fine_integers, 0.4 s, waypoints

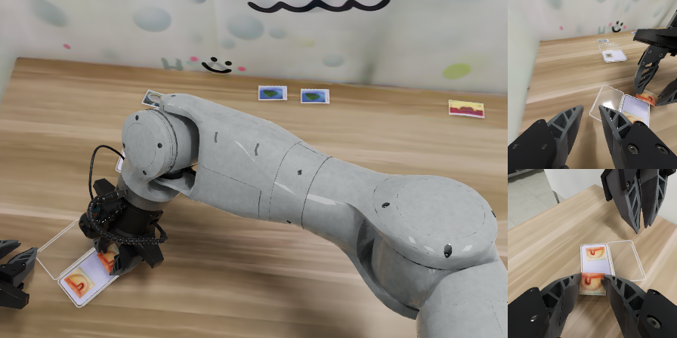R 299 207 36, -40 44 -81, 74 68 0, 35. L 293 332 56, 68 -21 -70, -29 -96 0, 24. Camera 102 -21 801, 42 4 -91, 8 -100 0
29868,20687,3635,-10228,-23283,-3403,3525,29294,33161,5637,27648,-4124,11536,2433

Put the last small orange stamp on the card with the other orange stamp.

28764,22975,2515,-9212,-23659,-2999,3064,29286,33160,5631,27648,-4122,11542,2358
